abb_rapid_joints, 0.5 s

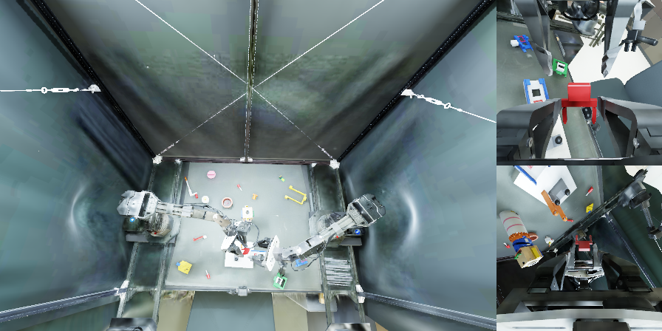R joints 31 -10 27 -57 35 -70, -141 -39 264, 3 83 -56, -78 37 50, 55. L joints -2 0 20 -63 38 47, -140 6 238, -60 -60 -53, -79 36 49, 42. Camera -196 16 1252, 43 -2 -90, 1 -100 3
T_ROB_R: MoveAbsJ [30.7,-10.1,27.2,-57.1,34.5,-70.5], vmax, fine, tool0;
T_ROB_R: g_MoveTo 55.5;
T_ROB_L: MoveAbsJ [-1.9,0.1,20.1,-63.0,38.4,47.3], vmax, fine, tool0;
T_ROB_L: g_MoveTo 42.0;

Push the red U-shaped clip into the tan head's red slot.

T_ROB_R: MoveAbsJ [28.8,-6.5,25.0,-58.3,31.8,-69.9], vmax, fine, tool0;
T_ROB_R: g_MoveTo 54.4;
T_ROB_L: g_MoveTo 31.4;
